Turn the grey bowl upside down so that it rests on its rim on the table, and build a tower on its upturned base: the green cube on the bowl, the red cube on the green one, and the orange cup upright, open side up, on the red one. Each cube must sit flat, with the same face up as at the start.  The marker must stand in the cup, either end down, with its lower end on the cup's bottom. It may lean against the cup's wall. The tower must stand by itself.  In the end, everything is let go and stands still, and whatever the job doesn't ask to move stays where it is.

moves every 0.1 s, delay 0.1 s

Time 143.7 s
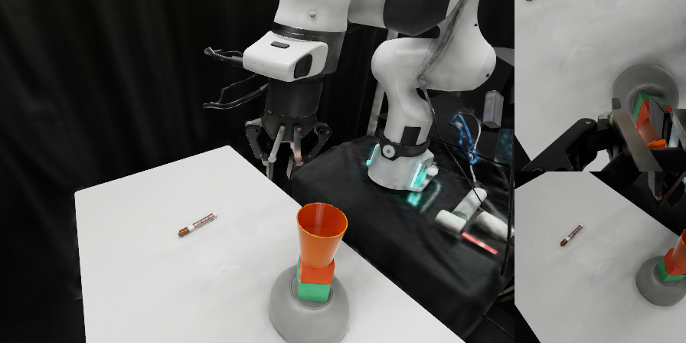C534 R507566346490599504599510512032e595456421

R467512510504513495500
R466514511504513495500
R465516511504514495500
R462517513504516495500
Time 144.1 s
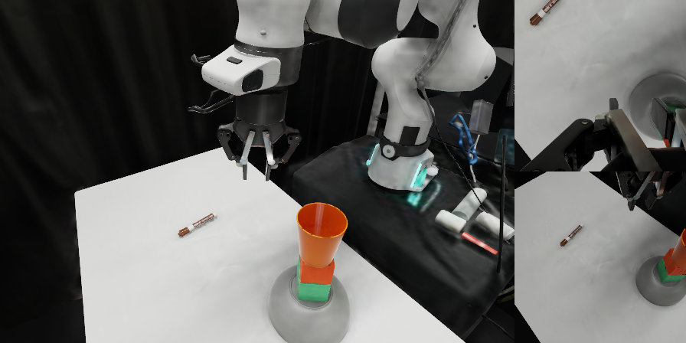C534 R497571351493599508600507500034e588458415

R467515510504513495500
R466517510504514495506
R465519510504514495506
R462521512504516495506
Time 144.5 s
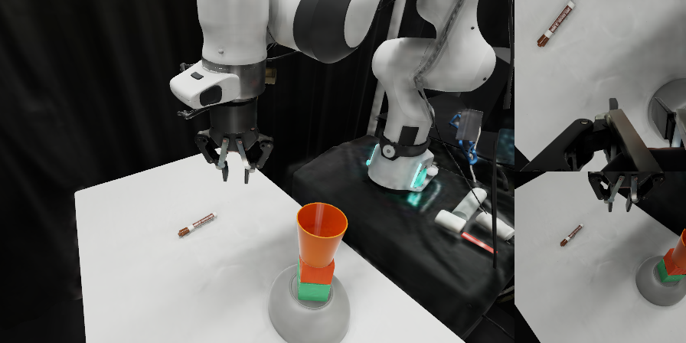C534 R487576356496599511599505488038e581460409

R468517510504513496500
R467520510504513496500
R467521510504514496500
R464524512505516495500
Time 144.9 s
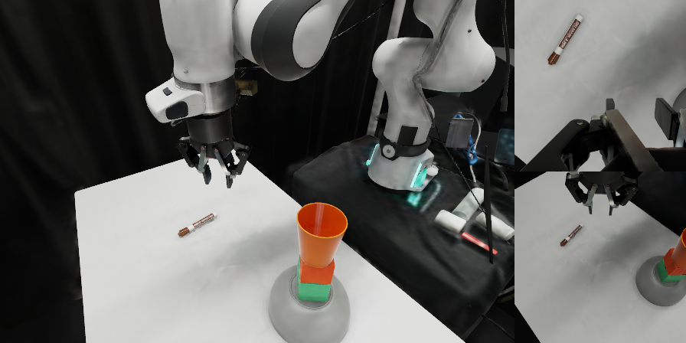C534 R478581360500599514597503476041e573464403

R469520510504513495500
R468523510504513496500
R467525509504514496500
R465527511504516496500
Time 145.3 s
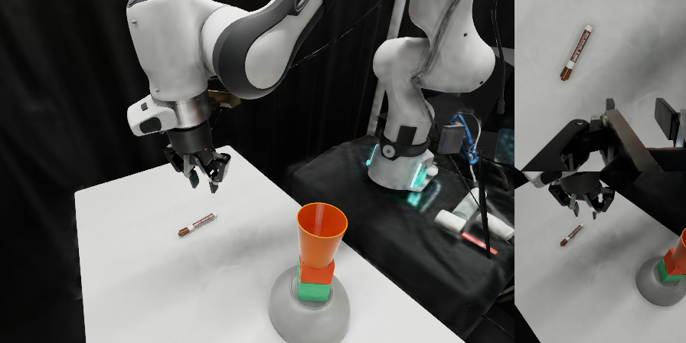C534 R469588365504599516593502464041e565469398

R471523508504513496500
R470526509504513496500
R470529509504514496500
R469532510504515495500
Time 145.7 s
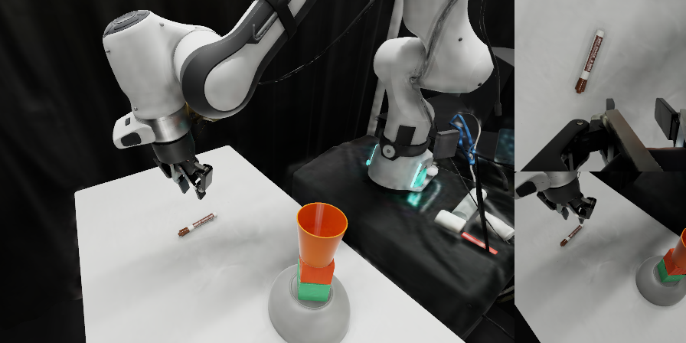C534 R461596369509598518588501453041e556476394

R473527507504512496500
R474531507504513496500
R476534506504514496500
R476536506504515496500
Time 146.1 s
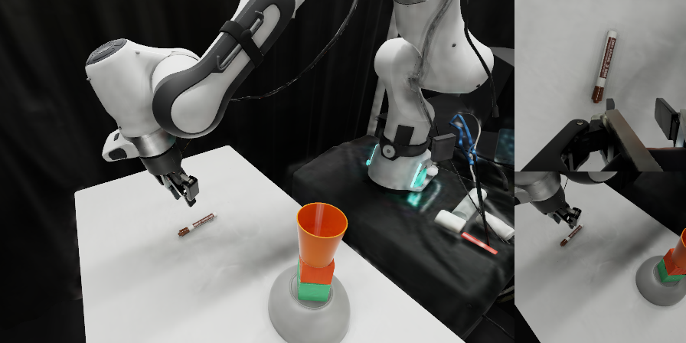C534 R453605373514597519581500442041e548485391

R479531505504512496500
R483530503504511497500
R488527500503510497500
R493524498503509497500
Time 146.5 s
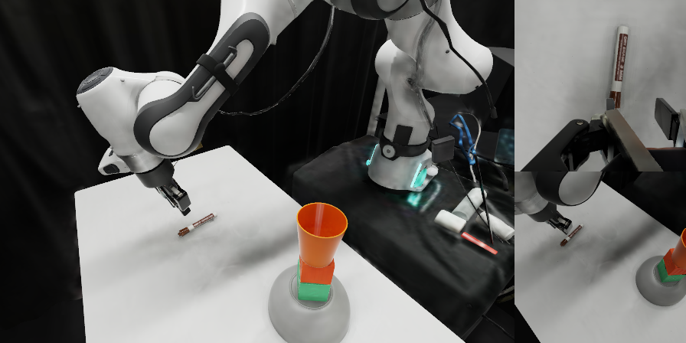C534 R448615377518596520574500433041e540494389

R495520498503508497500
R496516498502507497500
R496513497502506498500
R497511497502505498500
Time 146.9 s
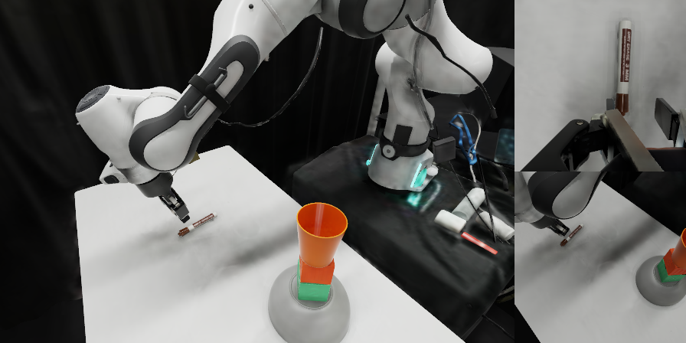C534 R447621377521596520570500428041e537500388

R497510497502505498500
R498510497501505498500
R498510497501505498500
R498508497501504498500
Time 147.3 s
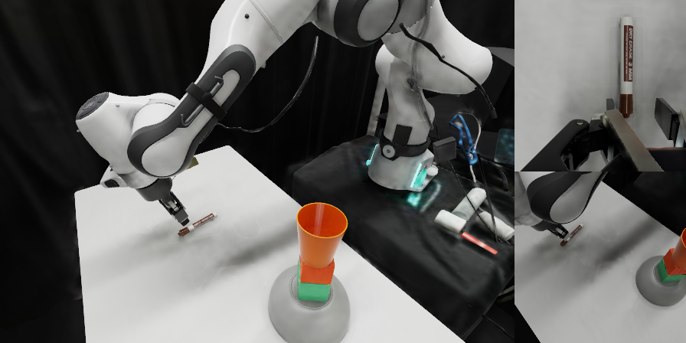C534 R446624378521596520567501426041e536503388

R499505496501503498500
R499503495501502498500
R500501495501502498500
R500501495
